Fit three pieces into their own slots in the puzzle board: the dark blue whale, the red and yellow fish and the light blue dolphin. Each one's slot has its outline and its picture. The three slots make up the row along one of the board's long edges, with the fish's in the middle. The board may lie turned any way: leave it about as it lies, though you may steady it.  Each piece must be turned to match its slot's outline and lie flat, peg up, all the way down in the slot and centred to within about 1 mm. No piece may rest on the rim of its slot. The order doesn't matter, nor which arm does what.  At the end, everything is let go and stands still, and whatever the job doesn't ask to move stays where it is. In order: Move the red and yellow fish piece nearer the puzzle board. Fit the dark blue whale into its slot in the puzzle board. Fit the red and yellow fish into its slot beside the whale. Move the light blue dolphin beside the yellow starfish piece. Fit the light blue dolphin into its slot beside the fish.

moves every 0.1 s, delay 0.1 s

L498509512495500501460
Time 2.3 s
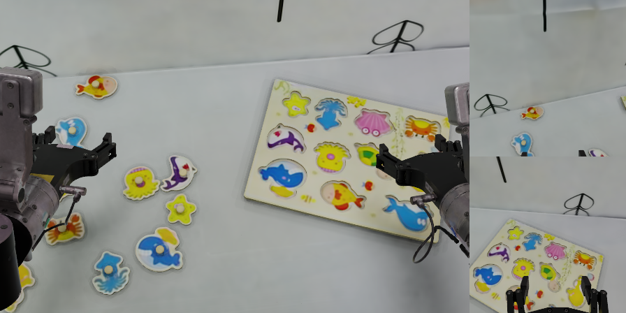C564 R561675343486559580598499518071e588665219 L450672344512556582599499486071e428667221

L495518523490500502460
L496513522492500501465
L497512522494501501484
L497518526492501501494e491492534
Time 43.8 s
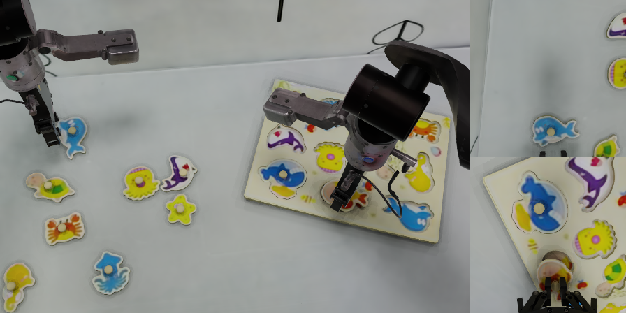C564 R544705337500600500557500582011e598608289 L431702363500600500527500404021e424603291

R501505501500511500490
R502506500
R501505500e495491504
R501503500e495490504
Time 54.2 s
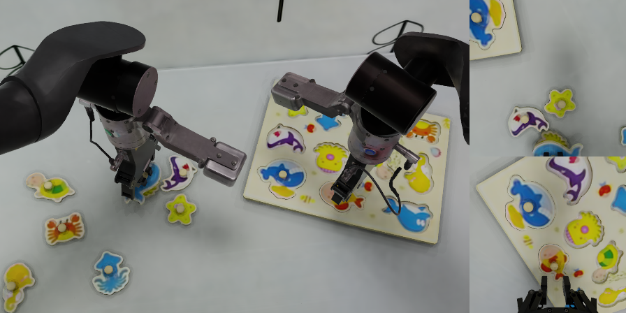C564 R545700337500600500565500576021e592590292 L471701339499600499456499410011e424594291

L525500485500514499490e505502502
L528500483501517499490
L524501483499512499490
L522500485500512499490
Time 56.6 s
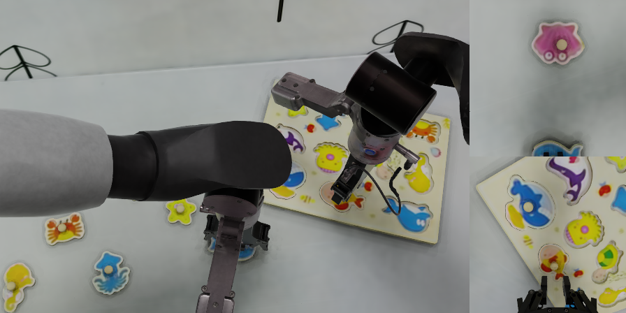C564 R545700337500600500565500576021e592590292 L503709317499600500403499524011e442597295

L503502499500511499490e498507500
L503500499500503499490e496507500
L502501496
L502500497
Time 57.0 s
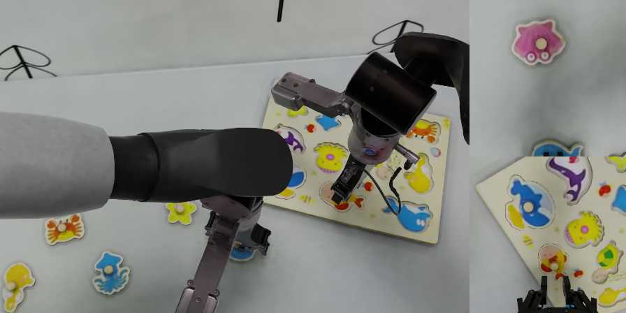C564 R545700337500600500565500576021e592590292 L503710318499600501406499533011e442598295

L502500498
L502500498
L501500498
hold
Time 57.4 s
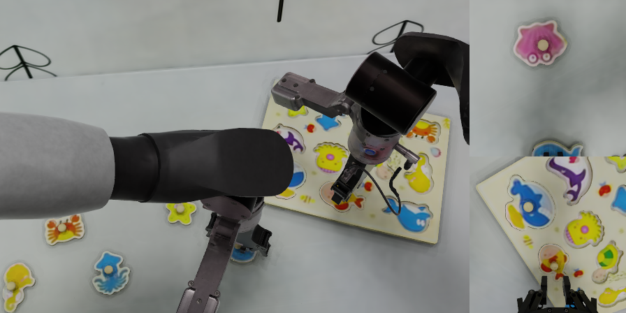C564 R545700337500600500565500576021e592590292 L503710317500600500406500533011e442598295

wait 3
L500500500500500500514
L500499500500500500514
L500492500500500500512
L500486500
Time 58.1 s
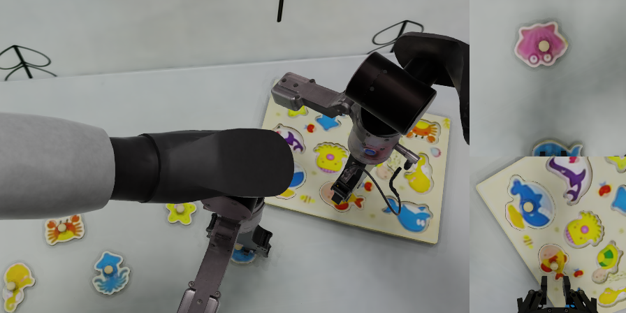C564 R545700337500600500565500576021e592590292 L504709316500600499406500533023e442598295

L504478513
L508474523e502495500
L507482520e501499500
L504494508
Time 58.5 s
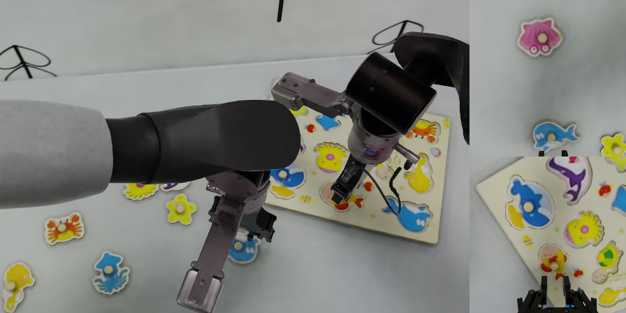C564 R545700337500600500565500576021e592590292 L505702321499600500406499534024e442595295

hold
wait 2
R487500493 L486500494
R473500487500499500500 L473499488
R475501487 L476499490
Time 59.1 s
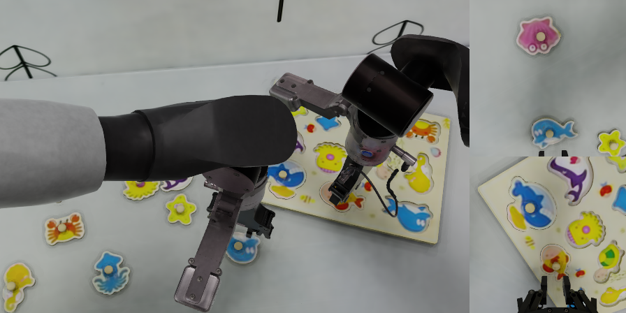C564 R542700336501600500566499575021e591590293 L502701320499600500406499534024e440595295

R475502487 L477499489
R471502485e482494506 L473499486
R463502482e477493507 L466499484
R479500490 L479498490
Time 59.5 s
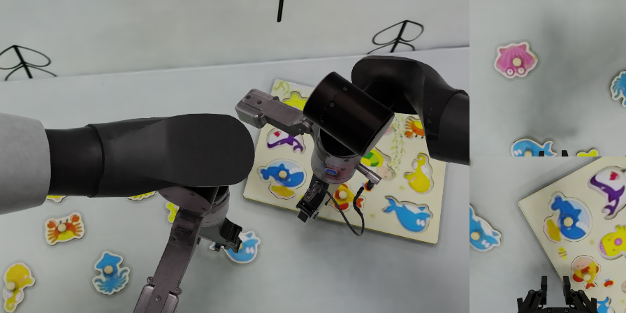C564 R529701329500600500565500576021e585590295 L490701314499600500406499534024e428592292

R478500490 L479498490
R472501487501499500500 L474499487
R464501483 L466499484e465500483
R476501488 L479499489e475502488
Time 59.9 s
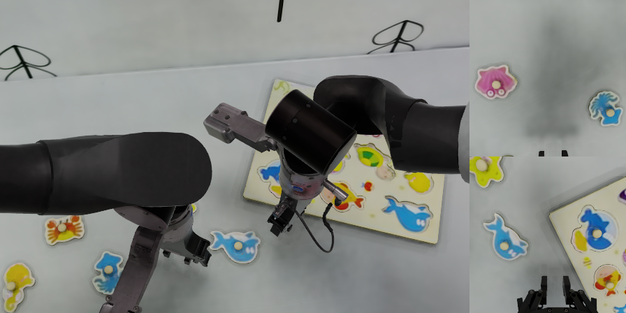C564 R520701324501600501564499576021e578589296 L479700309499600500406499534024e418591287

R477501488 L478499489
R475501487 L473499487
R471501485499498501500 L470499485
R477502489 L479499488
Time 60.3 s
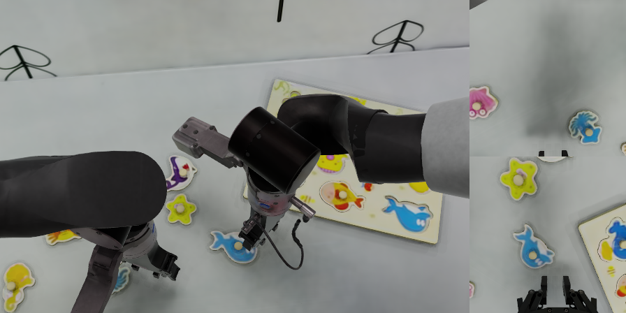C564 R512701320500600500564499577021e572589297 L470700305499600501406499534024e409591282

R485502494 L484499490
R491501497 L486499492e482506486
R494500497e501508501 L488499493e483508486
R494500498e502509501 L490500494
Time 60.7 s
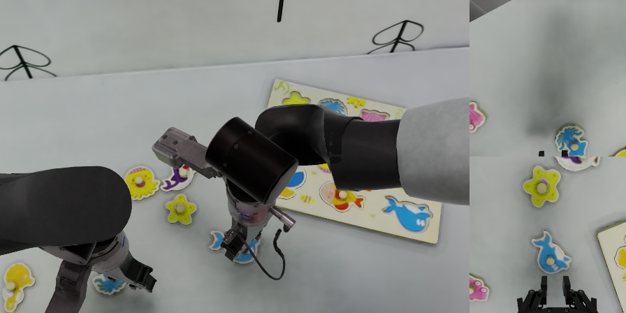C564 R507701317500600500563500578021e569590298 L464700301499600500406499534024e402591276

R495501497 L492500495
R496501498 L493500496
R497501498 L493500496
R496501498 L493500497
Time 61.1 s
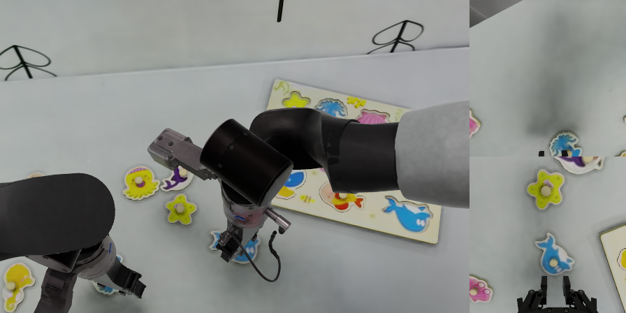C564 R505701316500600500563500578021e569592298 L460700299499600500406499533024e399592273

R496501498 L493500497
R496501498e502507500 L497499497
R497501499e503507500 L500499498e496505496
R499501499 Le497505497
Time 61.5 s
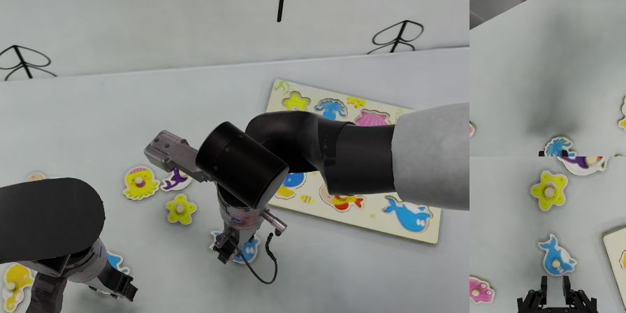C564 R504701316500600500563500578021e569593298 L458700299499600500406499534024e397593271

hold
hold
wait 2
R499508503
R498513506
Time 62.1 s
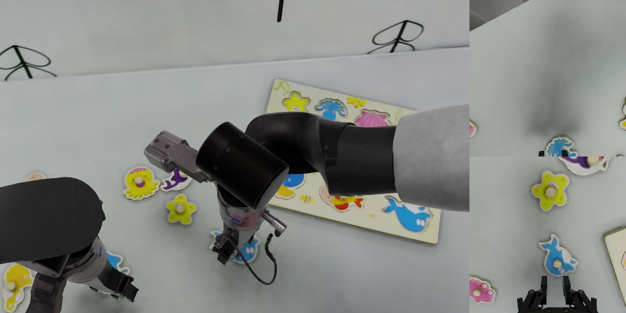C564 R504702316500600500563500578021e569594298 L458700299500600500406500533024e396593271

R498515504
R499510501
R500509499
R499509499
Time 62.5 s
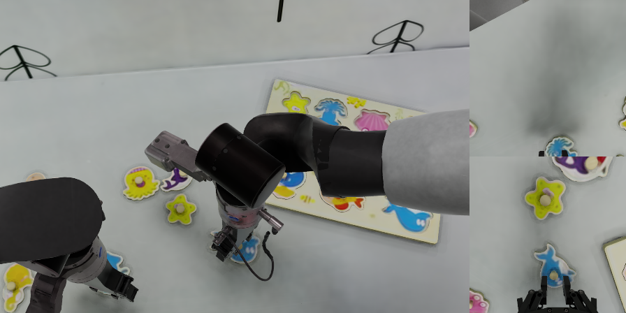C564 R504706318500600500563500578021e568598298 L458700299500600500406500533024e396593270

R500509499e501512500
R499508499e502512499
R499508499
R500508500
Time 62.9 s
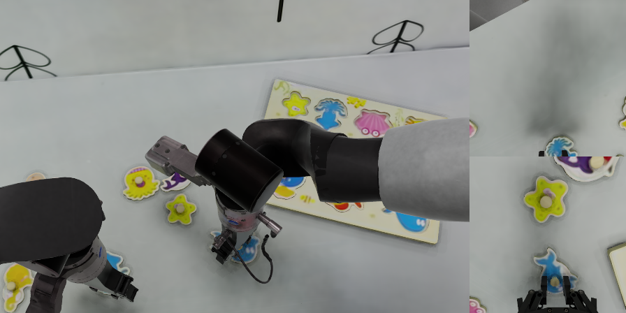C564 R504710318500600500563500578021e568602298 L458700299500600500406500533024e396593270

R499506499
R499503499
hold
hold
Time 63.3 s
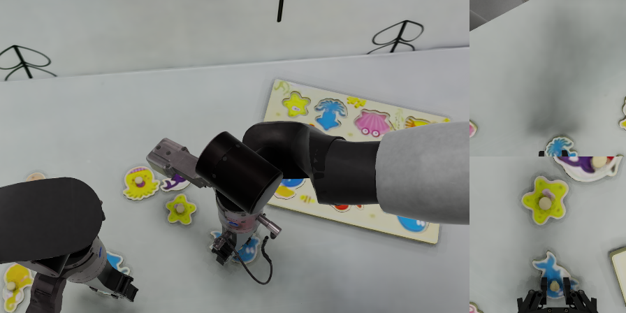C564 R504711318500600500563500578021e567603298 L458700299500600500406500533024e396593270

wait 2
R500500499500499500479
R500500499500499500479
R500500499500500500488
R500500499500500500490
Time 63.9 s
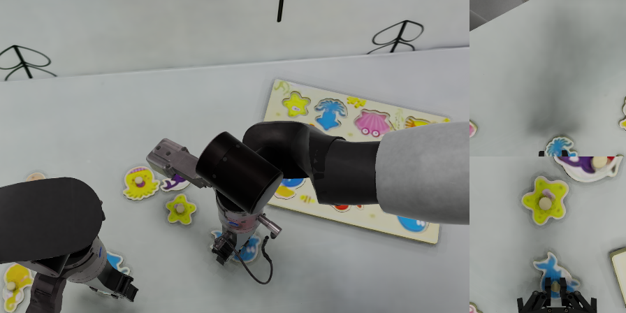C564 R504711318500600500563500578011e567603298 L458700299500600500406500533024e396593270

R500500500500500500490
R500500500500500500490
R500494500
R500488500
R500478502
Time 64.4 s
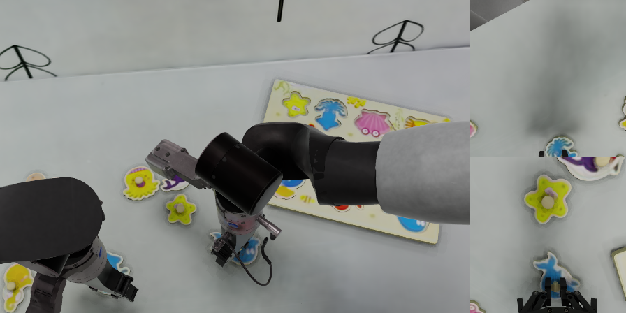C564 R504709317500600499563501578011e568601298 L458700299500600500406500533024e396594270

R500471503
R500479503
R500491503
R500498501
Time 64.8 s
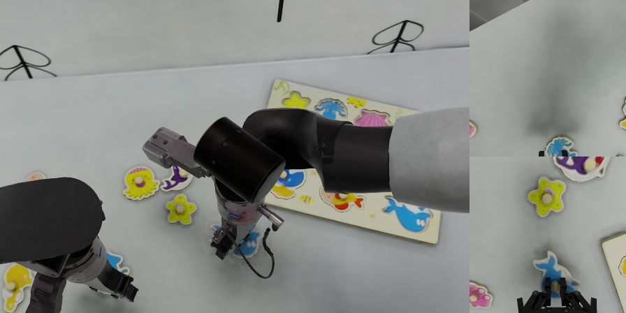C564 R504702318500600500563500578011e570597298 L458700299500600500406500533024e396594270

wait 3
R514499503501501500490
R529499506500503500490
R525500505500503500490
R526501504500503500490
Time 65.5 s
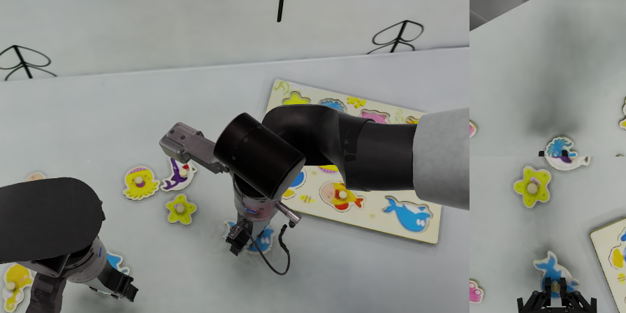C564 R510702319500600500564500576011e575596297 L458700299500600500406500533024e396594270

R531501504
R539500507500503500490
R525500503
R524500503500502500490
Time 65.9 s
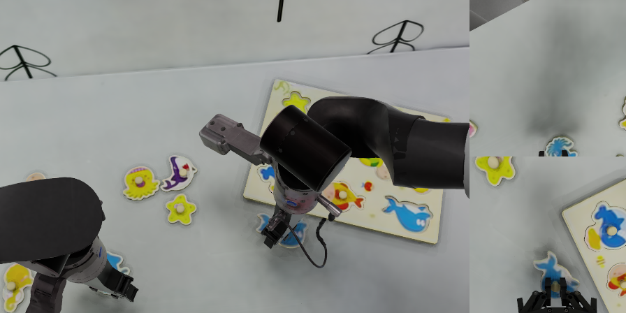C564 R523702322500600500567500574011e585595295 L458700299500600500406500533024e396594270

R530500504500502500490e517490493
R539501506500504499490e520488491
R525500505
R524500504
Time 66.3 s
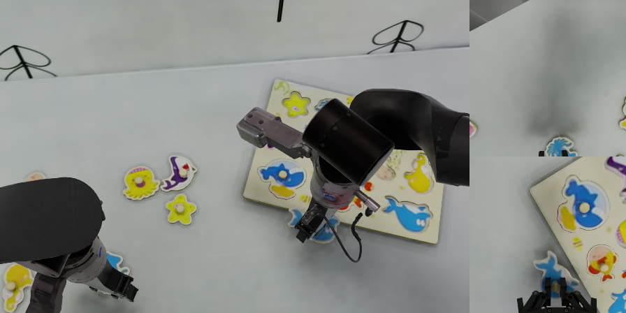C564 R534702324501600501570499572011e592592292 L458700299500600500406500533024e396594270

R530500504500502501490
R539500506499504500490
R538500505499504500490e519493489
R538500506500504500490e518493488
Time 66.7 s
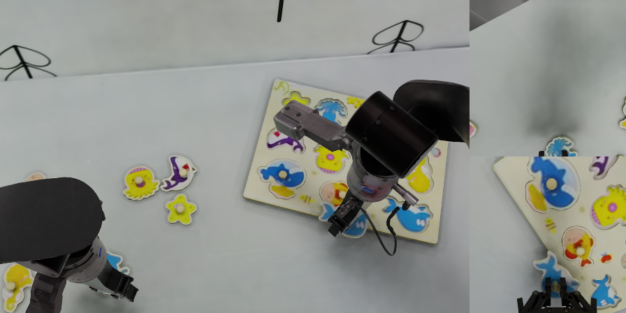C564 R545702326500600500571500570011e599591289 L458700299500600500406500533024e396594270

R531500506501503500490
R529500505500504500490
R528500505500504500490
R523500505500503499490
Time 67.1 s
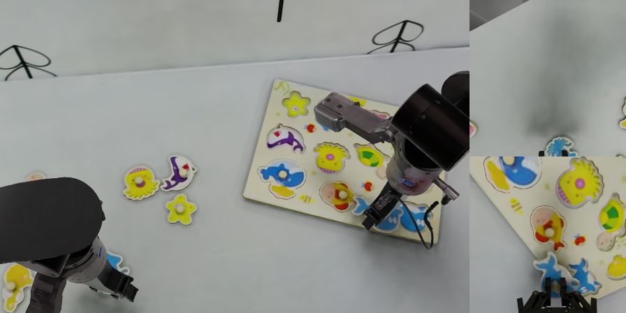C564 R559702329500600500575500567011e605590285 L458700299500600500406500533024e396594270

R518502503500503500490
R517504503
R517505503500503500490
R510503501
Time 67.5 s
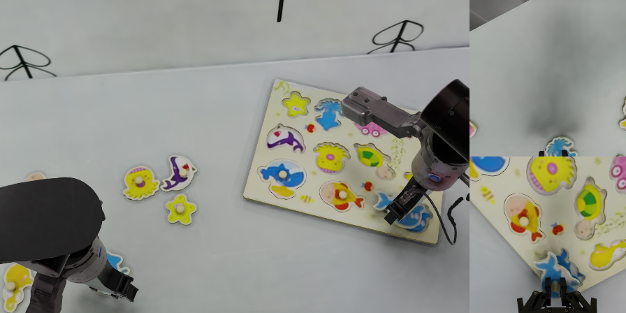C564 R565703330500600500577500564011e608590283 L458700299500600500406500533024e396594270

R507505500500502500490
R507506500500502500490
R507507500500503500490
R506506501
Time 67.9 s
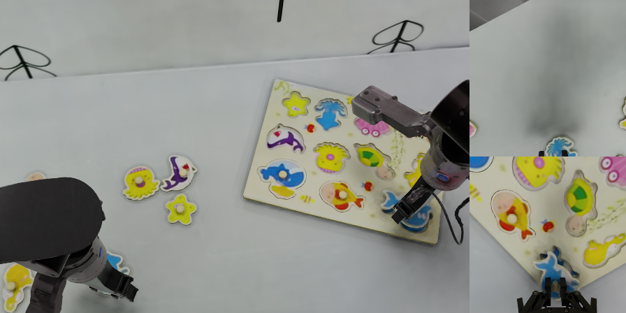C564 R568704330500600501578500562011e609591282 L458700299500600500406500533024e396594270

R504506500499503500490
R503507500499504500490
R502507500
R500507500
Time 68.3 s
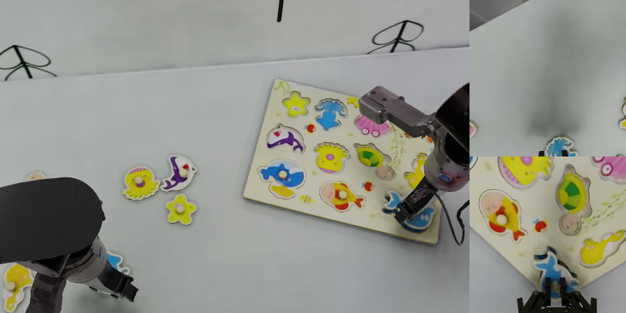C564 R569706330500600500581500559011e609592282 L458700299500600500406500533024e396594270

R500504500
R500502500
hold
hold
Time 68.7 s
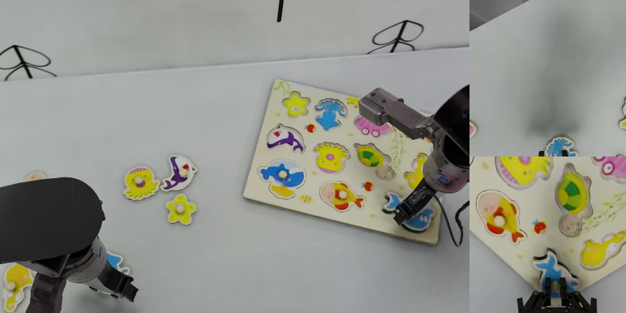C564 R569707330500600500581500559011e609592283 L458700299500600500406500533024e396594270

R500503499
R500505498
R500506498
R500505499
R501504500
